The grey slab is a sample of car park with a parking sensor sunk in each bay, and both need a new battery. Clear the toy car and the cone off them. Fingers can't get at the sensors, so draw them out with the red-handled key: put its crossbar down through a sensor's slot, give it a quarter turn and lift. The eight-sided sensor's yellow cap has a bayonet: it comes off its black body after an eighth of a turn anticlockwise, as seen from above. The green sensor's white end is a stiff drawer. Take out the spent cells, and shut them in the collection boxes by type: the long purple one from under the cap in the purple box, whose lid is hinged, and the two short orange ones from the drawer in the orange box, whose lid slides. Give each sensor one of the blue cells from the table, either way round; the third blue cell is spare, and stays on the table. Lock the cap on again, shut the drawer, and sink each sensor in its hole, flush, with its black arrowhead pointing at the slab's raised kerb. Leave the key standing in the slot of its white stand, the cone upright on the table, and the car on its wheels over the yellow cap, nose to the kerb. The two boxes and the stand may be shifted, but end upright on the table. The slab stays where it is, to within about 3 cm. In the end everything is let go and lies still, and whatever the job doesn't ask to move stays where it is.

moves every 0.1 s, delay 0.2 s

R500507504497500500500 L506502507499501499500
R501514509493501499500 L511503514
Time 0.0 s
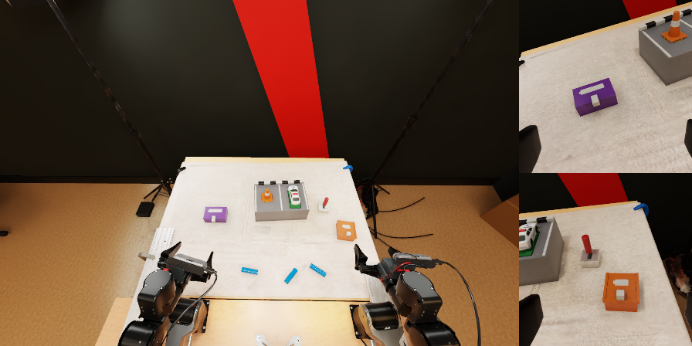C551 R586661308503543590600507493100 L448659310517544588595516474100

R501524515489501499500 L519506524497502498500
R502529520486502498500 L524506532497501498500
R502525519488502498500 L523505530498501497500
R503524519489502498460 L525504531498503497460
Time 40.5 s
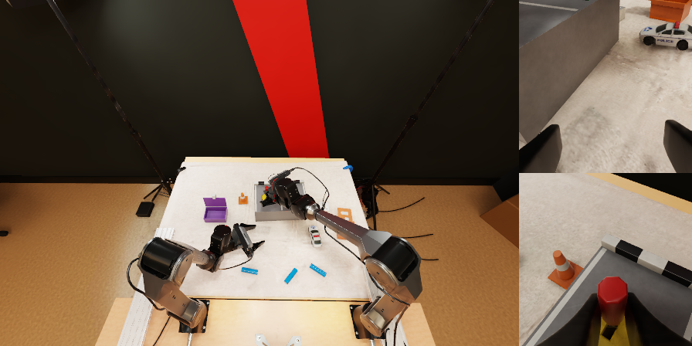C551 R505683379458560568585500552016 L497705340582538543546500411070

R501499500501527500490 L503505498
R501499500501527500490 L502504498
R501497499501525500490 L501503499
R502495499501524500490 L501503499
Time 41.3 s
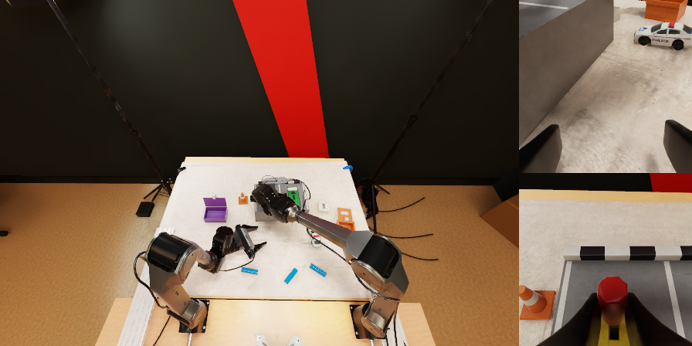C551 R506681379496561579600500505016 L498706339583537542545499411070

R502450500504502500490
R502446499505502501490
R502444499505502501490
R502445499505502501490
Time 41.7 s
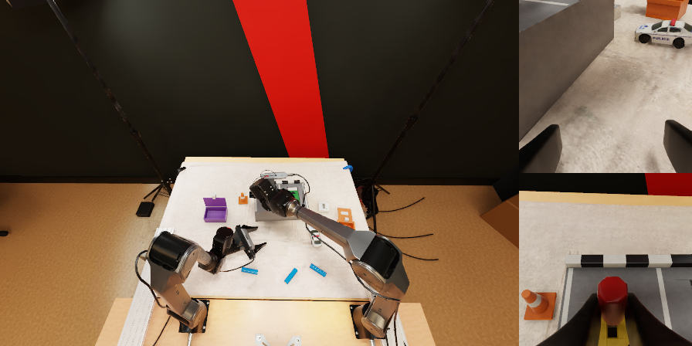C551 R506674379498563578600499503016 L498706339582538542546499411070

R502446498505502501490
R503446497505502501490
R504445492505500501490
R504444487505499501490
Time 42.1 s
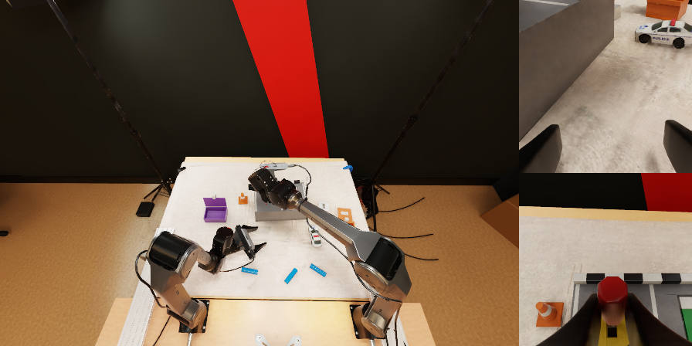C551 R506662379498563578600498503016 L498706339582538542546499411070

R505448476505496501490
R505453467504493501490
R504460466504492500490
R504471462504492500490
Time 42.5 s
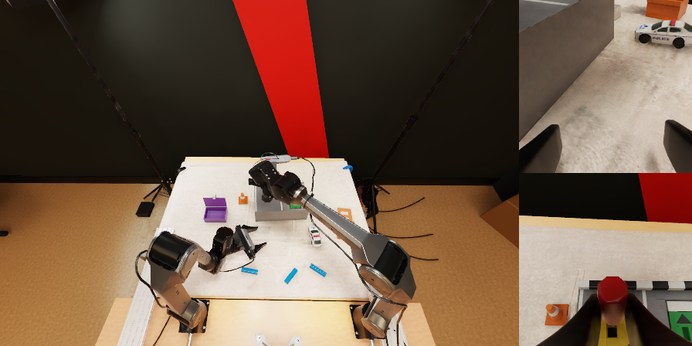C551 R507649375496562578600499505016 L498706339582538542546499411070

R505480458503491500490
R505485461503492500490
R504492461503491500490
R504498460503490501490
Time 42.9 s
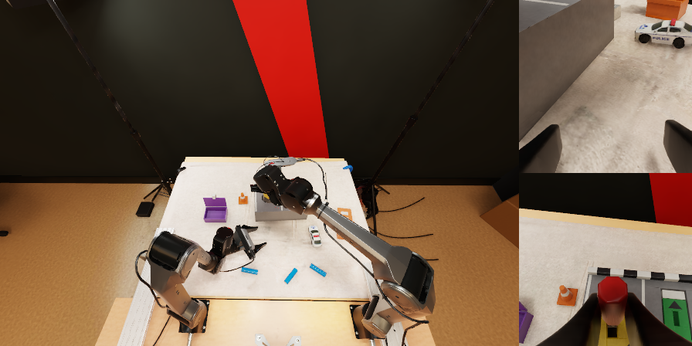C551 R507643365490561578599499513016 L498706339582538542546499411070

R503500465504491501490
R501510474504490502490
R499519481504490502490
R498521487504491502490
